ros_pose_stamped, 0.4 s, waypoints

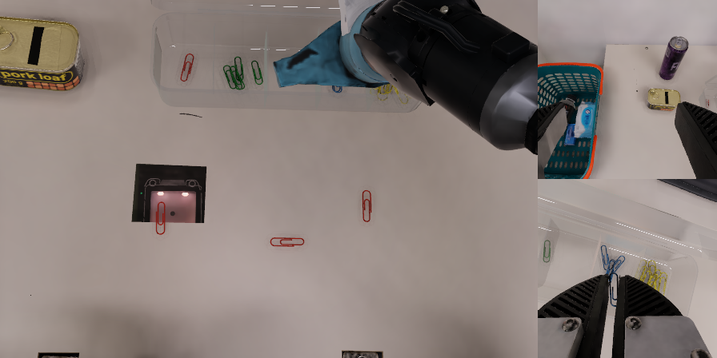R 354 -140 86, 45 -1 -89, 27 -95 14, 7. L 213 290 338, 80 0 -60, 1 -100 2, 94. Camera 7 -11 699, 34 -7 -94, -1 -100 7
right_pose: {position: {x: 0.3536, y: -0.1401, z: 0.0863}, orientation: {x: 0.962, y: 0.149, z: 0.227, w: 0.038}}
right_gripper: {position: 0.0074}
left_pose: {position: {x: 0.2132, y: 0.2897, z: 0.3384}, orientation: {x: 0.894, y: 0.011, z: 0.447, w: 0.007}}
left_gripper: {position: 0.0938}

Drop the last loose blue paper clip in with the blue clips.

right_pose: {position: {x: 0.3585, y: -0.1390, z: 0.0593}, orientation: {x: 0.961, y: 0.152, z: 0.226, w: 0.040}}
right_gripper: {position: 0.0049}
left_pose: {position: {x: 0.2135, y: 0.2893, z: 0.3386}, orientation: {x: 0.894, y: 0.011, z: 0.447, w: 0.008}}
